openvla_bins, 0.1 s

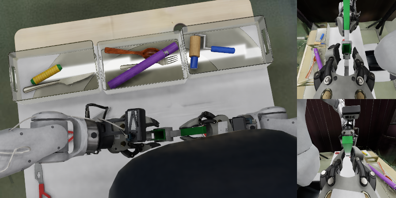R 82 79 839, -96 2 -28, -7 -98 16, 17. L 14 86 852, 90 1 44, 6 99 -15, 36. Camera 1117, 0 -16 -99

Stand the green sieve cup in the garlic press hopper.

128 128 128 128 128 128 0 128 128 128 128 128 128 77
